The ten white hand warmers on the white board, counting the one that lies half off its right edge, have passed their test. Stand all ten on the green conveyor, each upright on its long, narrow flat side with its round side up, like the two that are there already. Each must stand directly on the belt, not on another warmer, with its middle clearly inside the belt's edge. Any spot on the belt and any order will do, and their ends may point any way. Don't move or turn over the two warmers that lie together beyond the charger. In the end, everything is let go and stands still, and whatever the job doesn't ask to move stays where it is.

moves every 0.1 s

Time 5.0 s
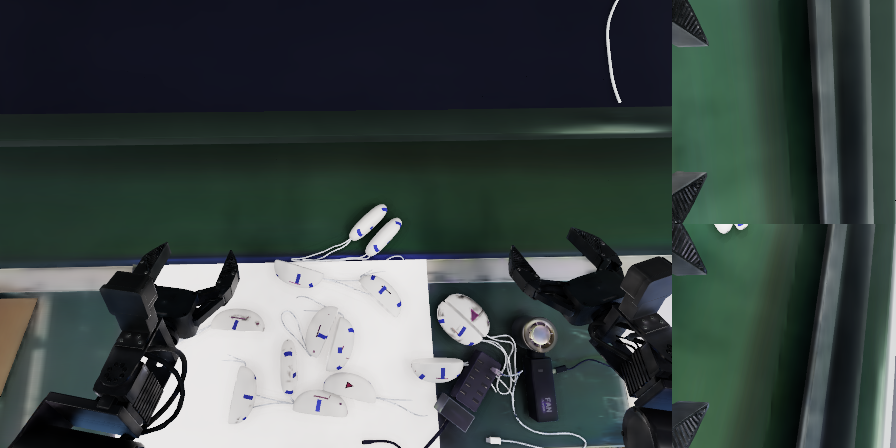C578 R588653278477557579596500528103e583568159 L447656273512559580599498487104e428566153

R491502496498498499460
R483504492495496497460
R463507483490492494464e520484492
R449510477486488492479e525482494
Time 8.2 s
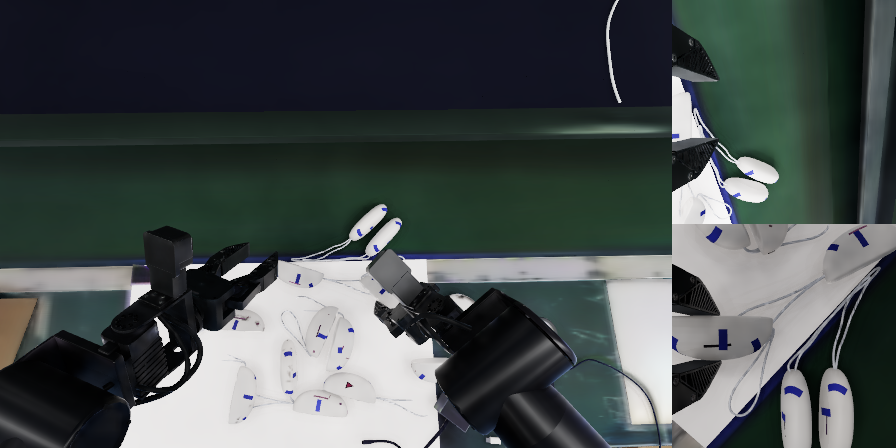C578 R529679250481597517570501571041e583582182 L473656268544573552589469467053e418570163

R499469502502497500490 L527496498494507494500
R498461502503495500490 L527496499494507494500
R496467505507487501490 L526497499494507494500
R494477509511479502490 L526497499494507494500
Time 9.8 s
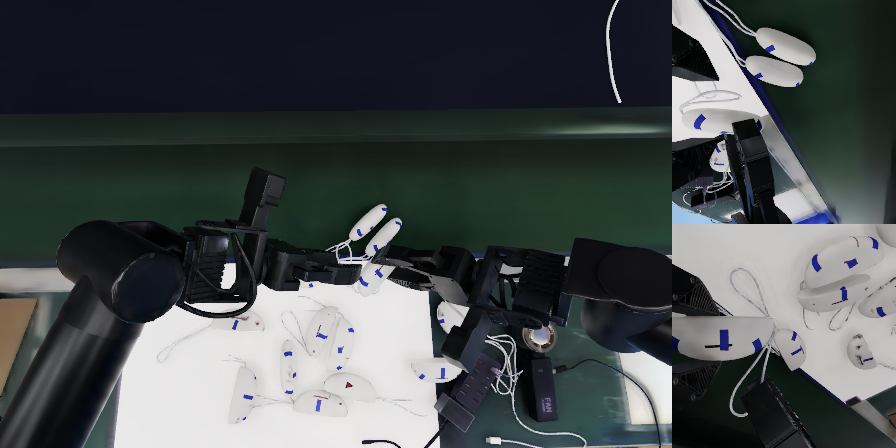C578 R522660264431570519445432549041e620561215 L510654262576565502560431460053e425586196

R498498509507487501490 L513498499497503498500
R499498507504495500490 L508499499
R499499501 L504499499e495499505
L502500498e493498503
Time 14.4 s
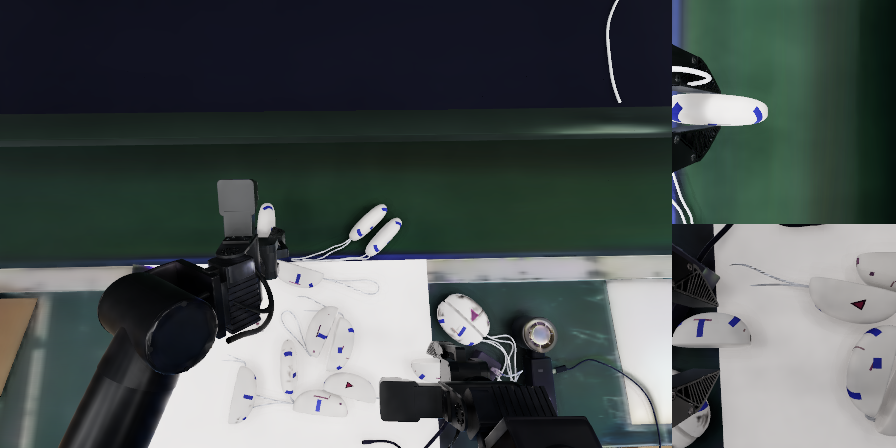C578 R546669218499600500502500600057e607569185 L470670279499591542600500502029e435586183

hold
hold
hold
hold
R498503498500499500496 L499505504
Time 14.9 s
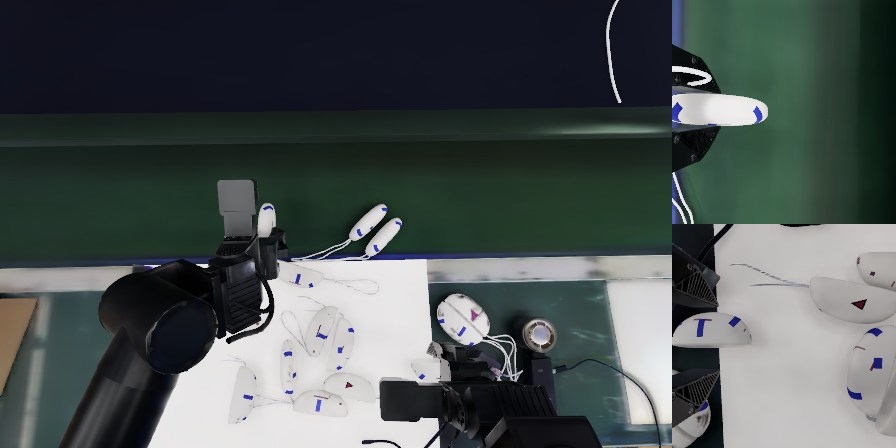C578 R546669218500600500502500600057e607570185 L470670279499591542600499503029e435586184

R496506497500498500500 L499510509
R495515495500497500500 L500518518
R495523495500496500500 L501524524e496506530
R498526497 L501522521e494505528
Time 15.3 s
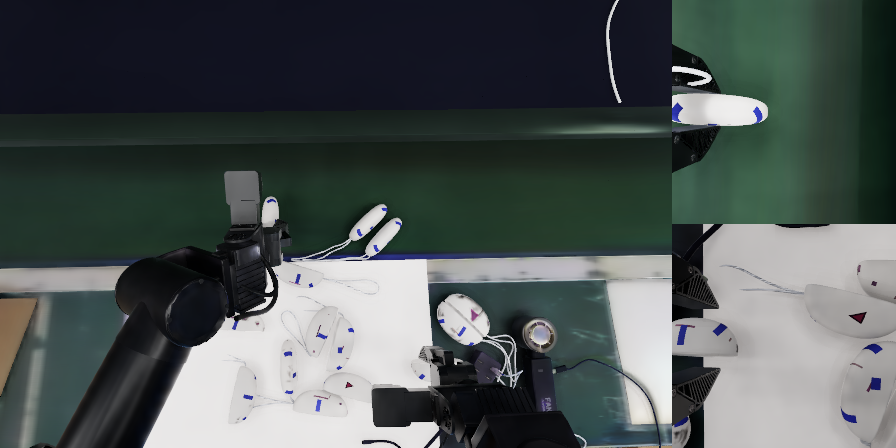C578 R544676215499600500498500600054e605571184 L470678285500591542600499503029e434588190

R500525501 L497518516
R501517503 L499511508500501500519
R501510502 L501506503500501500519
R500504502500500500476 L502502501500500500516
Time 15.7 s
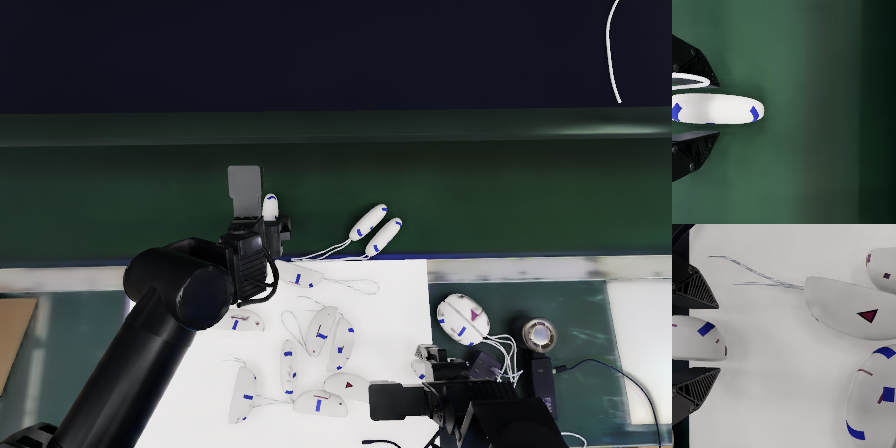C578 R544682215500600500498500600051e603573184 L470682288499591542600500502043e433588195

R500502502500500500476 L501501499500500500506e492499504
R500500502500500500481 L501494498e489498502
R500500502500500500490 L498490496
R500491502500500500490 L501476491500500500506
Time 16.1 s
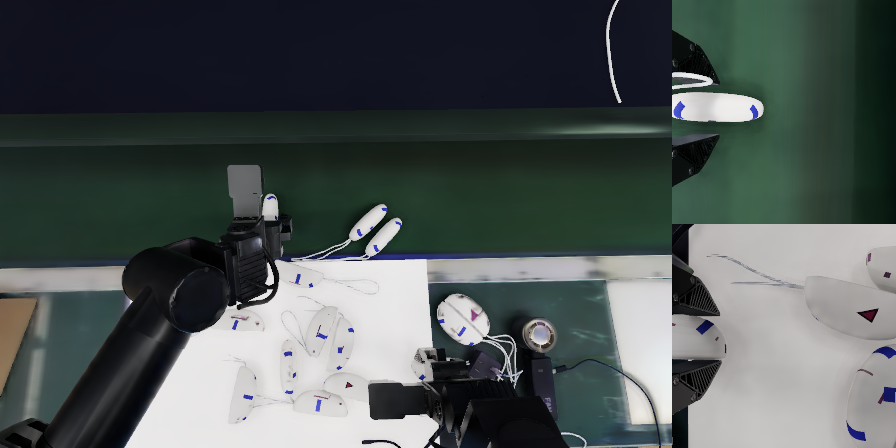C578 R544682215500600499498501600040e603573184 L471679287500591542600500502047e431588194

R500482502501500500490 L502467484500500499506
R498469503500502501490e507493497 L506467484501500497505
R497461502497504502490 L510473483500500495500
R492468514493512507490 L518481482499501493500e493495486
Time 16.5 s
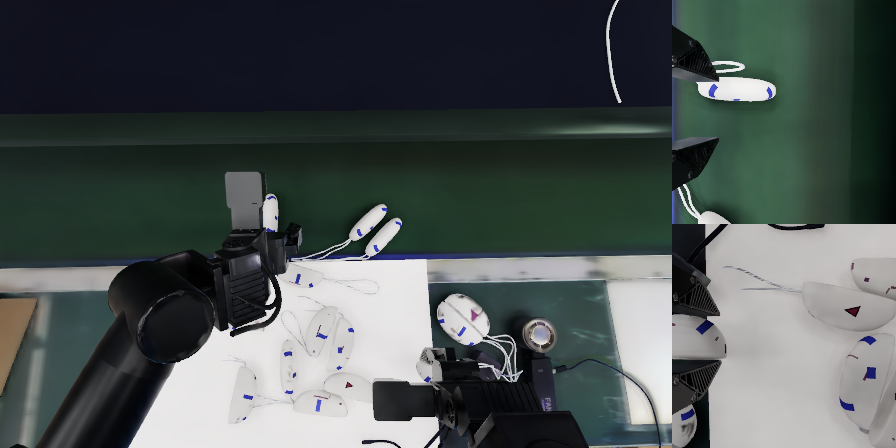C578 R543670216497600496503505600040e605571184 L477667280506591542600493501052e429586187

R487479525491518511490 L521487484500501492500e494495488
R487487540489525513490 L526490483500501491500
R484491543486530515490 L532490480499502490500
R485493548486532516490 L531490481499502490500
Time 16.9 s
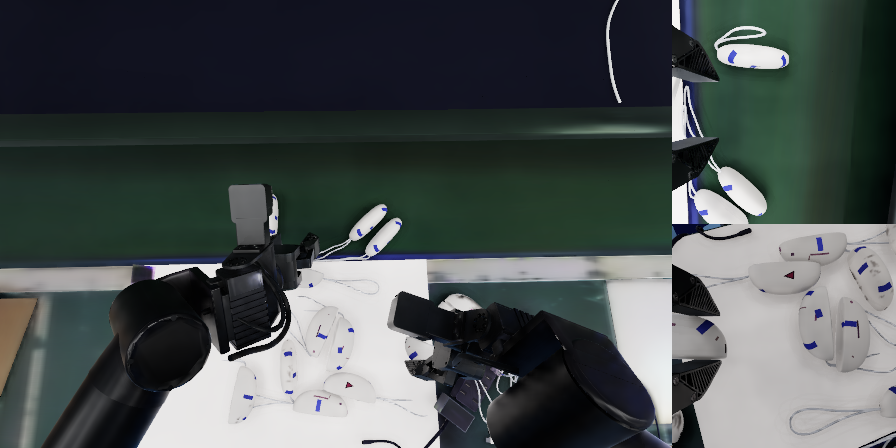C578 R536665228472594481534528590040e600575186 L487662274517589542598481499052e428584183

R486495546485533517490 L532489481499502490500
R487495545484534517490 L532490481499502490500
R487495545484534517490 L533489481500502490500
R485495545484534517490 L532489481500502490500
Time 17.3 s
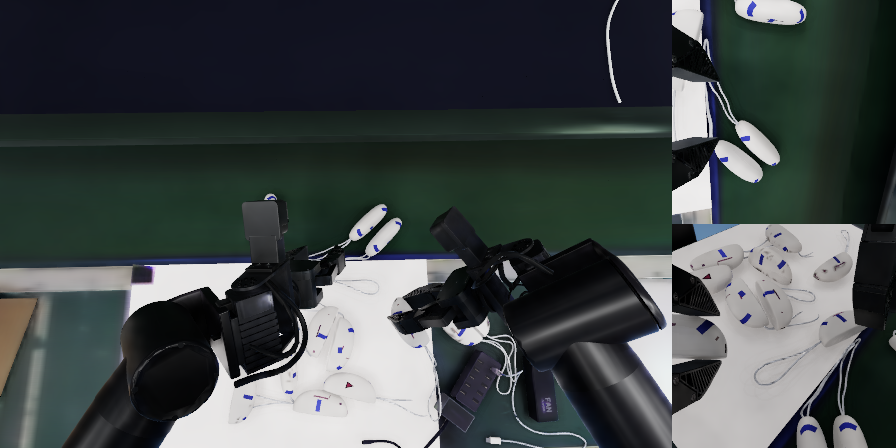C578 R529663244440578480558559556040e587582188 L499658268531586541595468496052e429583178

R485496545483534517490 L532489480499502490500e497496491
R484495544484533517490 L531489481499502490500e497496493
R484494544484531516490 L530490481499502490500
R485494539486527515490 L527491483499502491500
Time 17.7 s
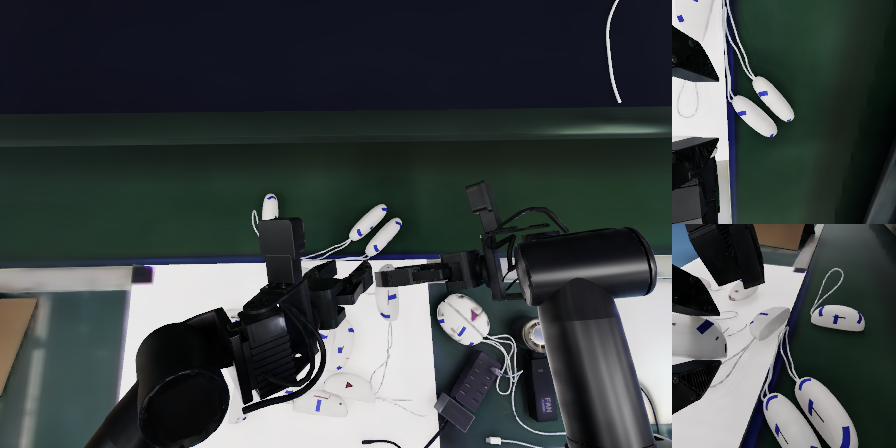C578 R522661260419558496557581513040e572588195 L511654261543581539589455495052e428581175

R487494536489523513490 L524492484500502492500
R492496523493514508490e489503513 L516494490500501495500
R496497513497507504490e500501507 L509497493
R502500505 L504498498
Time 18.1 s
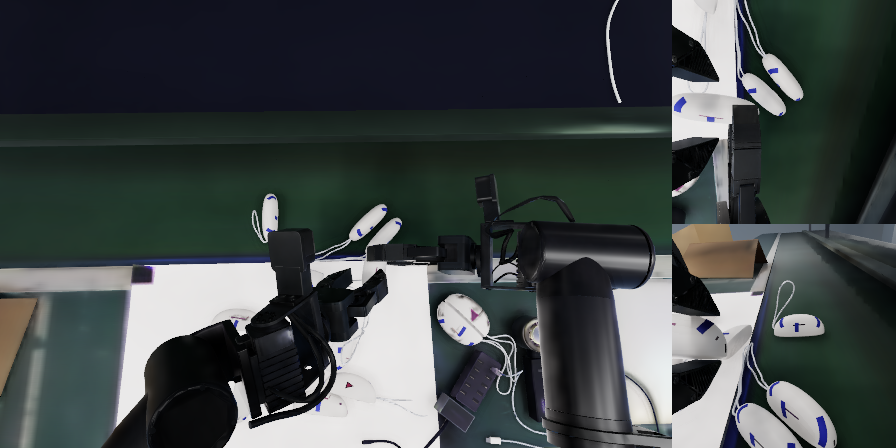C578 R519660268413550506549587496040e566589200 L516652258548579539586450494052e429581174

L503499498
hold
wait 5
L501503501501503499500
L501508502502506499500
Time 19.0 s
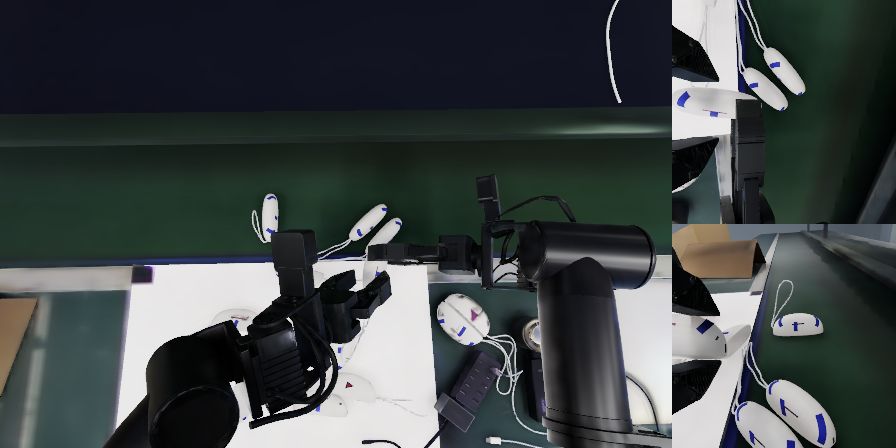C578 R519660268413550506549587496040e566589200 L518652257550578538585449491052e429581175

L502517505502509500500
L506522507502510500500
Re509499499 L507520510502506500500
Re511499499 L507516510
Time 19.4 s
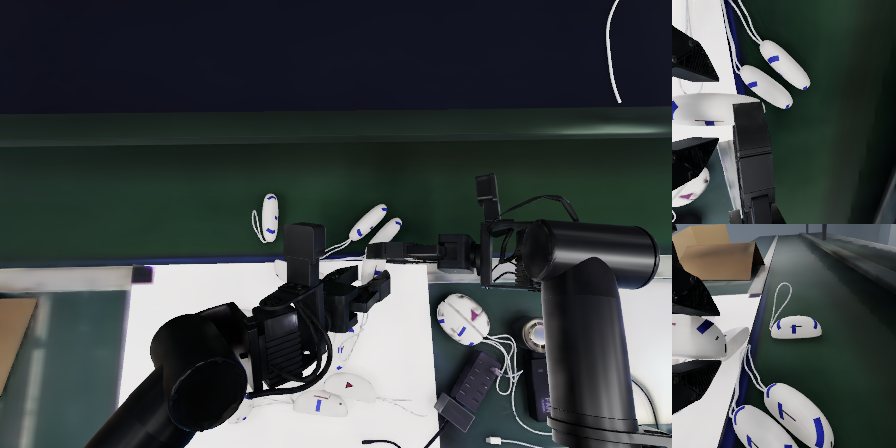C578 R519659269413549507549587496040e567589200 L519659259554577534584449481052e427583181

R502502498 L506508506500500500469
R498500498 L503503504500500500469
R497499499 L500501502500500500475
R498499499 L498502502500500500490
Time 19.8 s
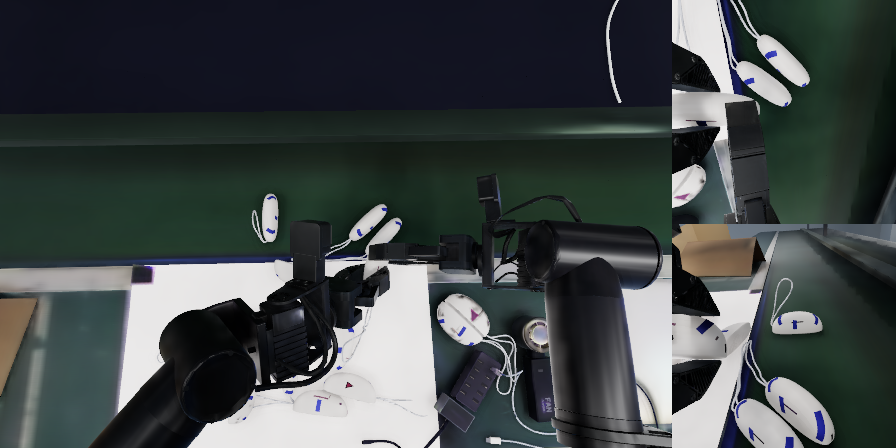C578 R520660268414550506550586496040e569589200 L522661260555577534584449481031e429584182

R499498499500500500518 L498501502500500500490
R499498500500500500518 L498501502500500500490
R505495499500500500515e515498499 L494503503
R513495500500500499506e521497498 L490505503
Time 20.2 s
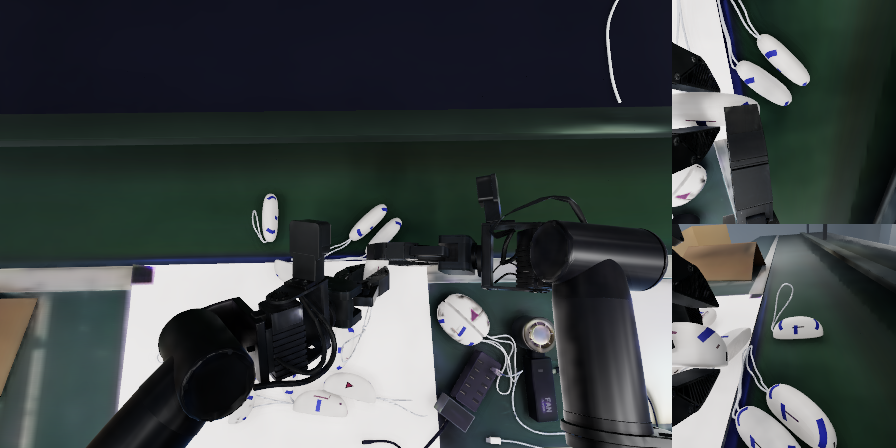C578 R519659268413549506549587495056e570589200 L522661260555576534583448481031e429584183

R522493493503497497500 L481510509500498505490
R524492488505495496500 L473512517501496508490
R512498472512488492500 L468512530502491518490
R500506460519483488500 L463512538502487527490
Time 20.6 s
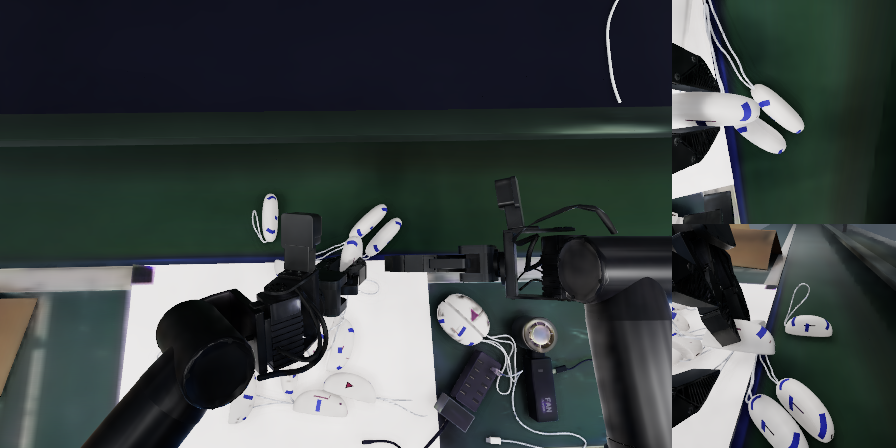C578 R526656264416553504554584508057e579586194 L511667265540584537592463485031e430585184

R488510446523478486500 L472504542502487526490e533513525
R485512440524475485500e531471451 L475504541501488525490e532512533
R482512438525474485500e534467458 L488501528501493517490
R484512438525474484500 L499499517501497508490
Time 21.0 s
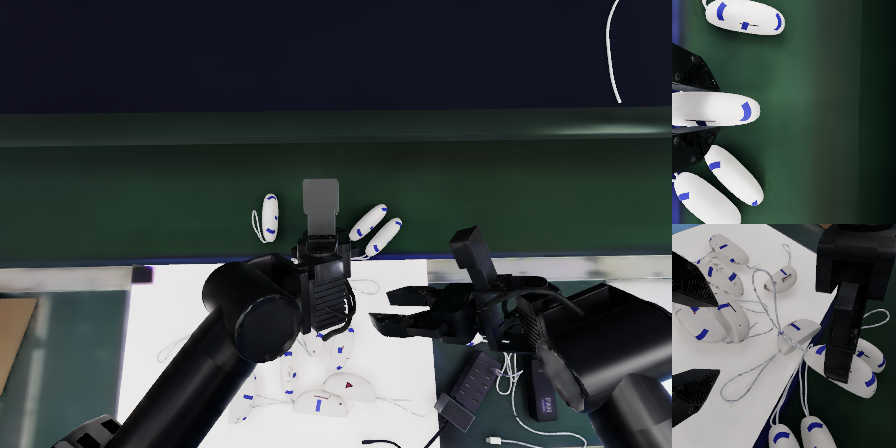C578 R521662242431572502559555560057e591575174 L499670280501591542600498501031e442590194

R481510437525474485500 L501500506501499503490
R480509439525474486500 L502500502e491501511
R481509440523475487500 L503499499e487500512
R481508442521477487500
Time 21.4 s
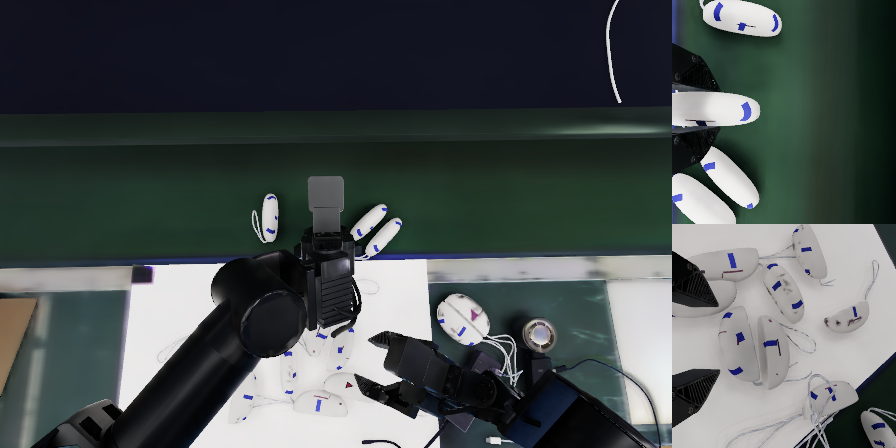C578 R515666221447585509539514591057e599564166 L499670280499591542600500502031e441590197

R484505456515483491500
R487503467509488495500
R496502487506495497500 Le493500507
R498500495 Le493500507
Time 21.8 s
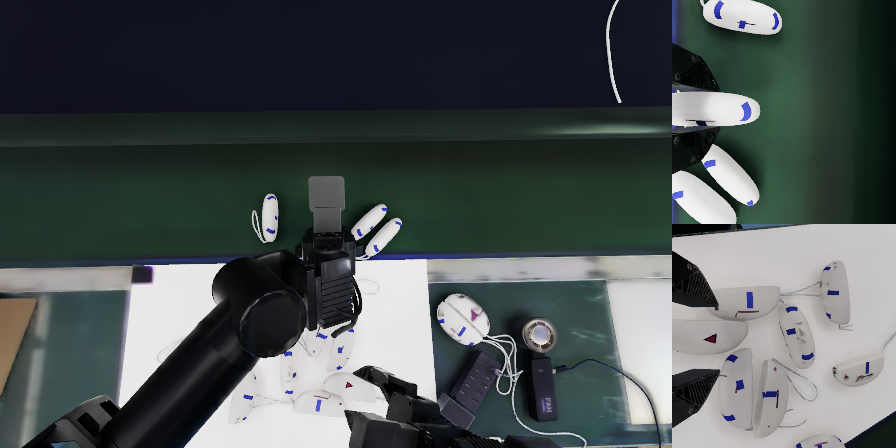C578 R510667209452587512527501596057e601562165 L500670280500591542600499502031e440590198

R501500502 L498500501
R502500503
R501500503
R501500503
